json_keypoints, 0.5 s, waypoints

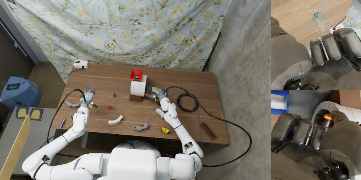R 630 -67 120, 10 56 -82, -98 20 2, 9, tips -30 -163 230, -29 -179 230, -9 -152 134, 12 -153 130, 32 -157 124. L 497 356 191, 24 10 -97, 90 36 26, 95, tips -66 118 226, -70 232 225, -23 155 128, -2 156 126, 18 164 119. Camera -106 5 1329, 54 2 -84, 6 -100 1
{"right": {"points": [618.5, -134.0, 219.0, 644.1, -69.8, 119.9, 616.2, -63.9, 120.6], "thumb": [-30.1, -162.7, 229.8], "index": [-29.5, -179.0, 229.7], "middle": [-9.4, -151.7, 133.9], "ring": [12.0, -153.3, 129.6], "little": [31.9, -156.6, 123.7]}, "left": {"points": [468.5, 344.3, 306.9, 548.4, 377.0, 205.7, 445.3, 335.5, 176.2], "thumb": [-66.0, 117.6, 226.2], "index": [-69.6, 231.9, 225.3], "middle": [-23.0, 155.3, 127.5], "ring": [-2.0, 156.2, 125.9], "little": [18.4, 164.2, 119.5]}}

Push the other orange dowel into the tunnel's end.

{"right": {"points": [620.1, -122.1, 218.9, 641.3, -56.8, 120.0, 621.7, -52.7, 120.5], "thumb": [-30.2, -162.5, 229.8], "index": [-29.4, -178.6, 229.5]}, "left": {"points": [468.4, 344.0, 306.9, 548.5, 377.0, 205.9, 445.4, 335.7, 176.1]}}
